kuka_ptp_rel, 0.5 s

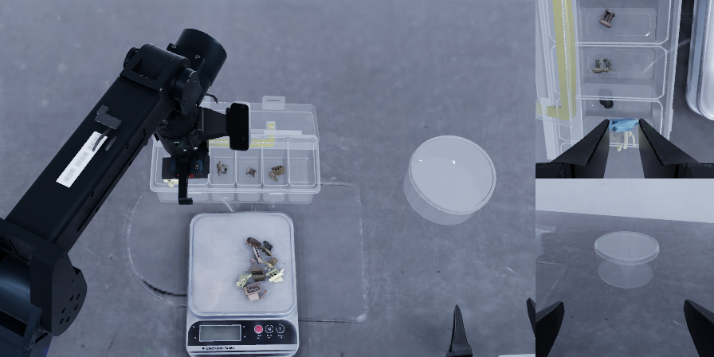R joints 0 1 1 -13 -5 -3, 238 -291 112, 97 8 -22, 9 -99 4, 88. L joints -26 136 134 -77 3 64, 453 93 74, 10 -10 -99, -99 -4 -10, 20. Camera 8 14 892, 46 -3 -89, 2 -100 4

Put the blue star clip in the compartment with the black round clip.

L: PTP_REL {A1 -0.09, A2 1.16, A3 -1.48, A4 1.39, A5 0.06, A6 -0.22}
L: GRIP(15.5)
